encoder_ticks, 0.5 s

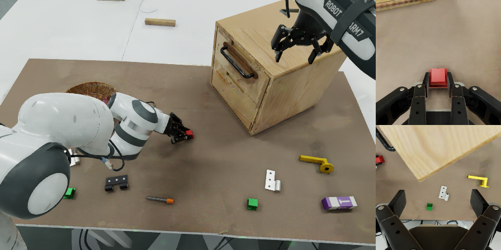R joints -9 5 18 -81 0 86 11, 560 -271 387, 2 3 -100, -1 -100 -3, 88. L joints -21 19 -8 -123 -78 146 118, 544 26 16, 15 -68 -71, -98 -21 0, 32. Camera -2 -3 862, 57 3 -82, 5 -100 0
1942,2104,2257,1132,2053,3025,2171,88,1812,2268,1955,654,1162,3714,3392,32

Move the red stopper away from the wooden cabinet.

1942,2104,2257,1132,2053,3025,2171,88,1811,2196,1962,641,1233,3688,3298,21
